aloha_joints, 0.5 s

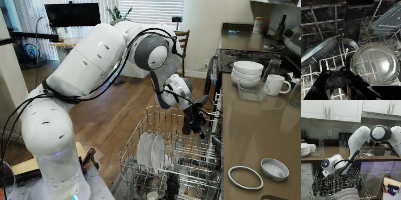R joints -7 45 16 -100 -73 124 -56, 666 -45 -134, 18 -64 -74, -91 -39 11, 69. Camera -30 -507 493, 52 71 -48, 81 -59 1
[-0.115, 0.793, 0.283, -1.743, -1.270, 2.169, -0.972, 0.78]

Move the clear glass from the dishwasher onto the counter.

[-0.187, 0.445, 0.401, -1.896, -1.041, 2.059, -1.128, 0.33]
